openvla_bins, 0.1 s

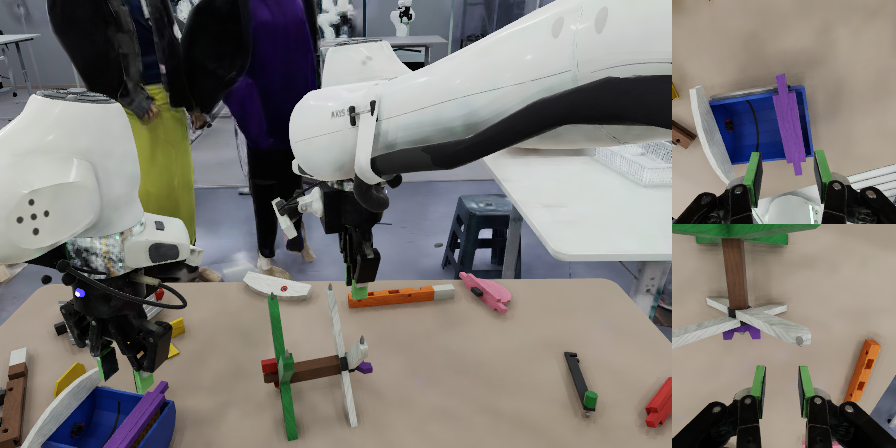R 31 91 747, 0 90 44, -24 -43 87, 32. L -257 186 611, -4 89 46, 93 20 -31, 49. Camera 567, -2 -90 -44

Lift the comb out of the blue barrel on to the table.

128 128 128 128 128 128 94 128 131 129 127 125 125 140
